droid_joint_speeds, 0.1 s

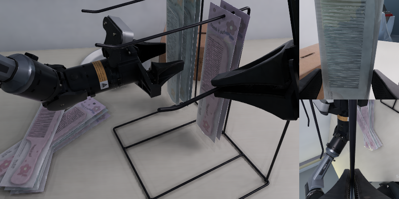R joints 7 51 -38 60 48 29, 197 -105 283, 43 78 -46, -43 -27 -86, 4. L joints -27 128 -70 45 -60 -25, 432 -59 153, 44 -90 -4, -90 -44 -1, 60. Camera 5 -34 450, 72 3 -69, 0 -100 -4

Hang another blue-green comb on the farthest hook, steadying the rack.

[0.00, 0.00, 0.00, 0.00, 0.00, 0.00, 1.00, -0.02, 0.07, -0.11, 0.00, 0.00, -0.01, 0.45]
